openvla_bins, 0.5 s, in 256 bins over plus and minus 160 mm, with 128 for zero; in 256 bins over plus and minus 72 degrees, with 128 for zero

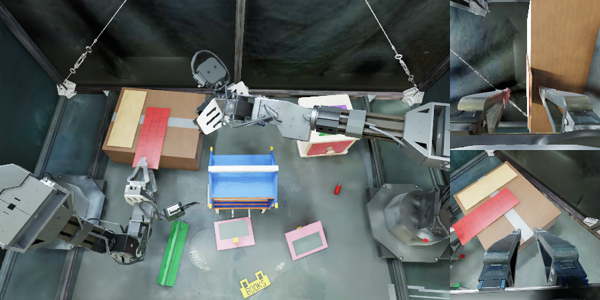R -61 -108 704, -61 -16 78, 67 -63 39, 16. L -211 40 737, 8 -90 42, 0 42 91, 41. Camera 792, -1 -42 -91

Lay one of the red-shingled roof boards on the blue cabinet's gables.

128 128 128 128 128 128 69 128 128 128 128 128 128 0
